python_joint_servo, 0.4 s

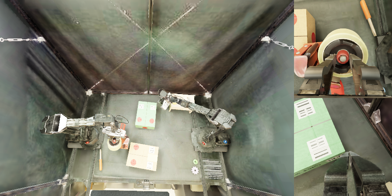R joints -44 4 30 47 18 -58, 296 -92 122, 31 63 -71, 90 -44 -1, 0. L joints 8 -18 32 -21 84 -69, -50 238 185, -37 9 -92, 17 98 3, 24. Camera -175 8 1137, 44 0 -90, 2 -100 1
right.servo_j([-0.774, 0.075, 0.515, 0.824, 0.309, -1.006])
right.gripper.move(0.000)
left.servo_j([0.145, -0.320, 0.567, -0.371, 1.470, -1.196])
left.gripper.move(0.024)

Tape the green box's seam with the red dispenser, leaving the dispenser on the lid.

left.servo_j([0.314, -0.217, 0.395, -0.345, 1.556, -1.064])
left.gripper.move(0.000)
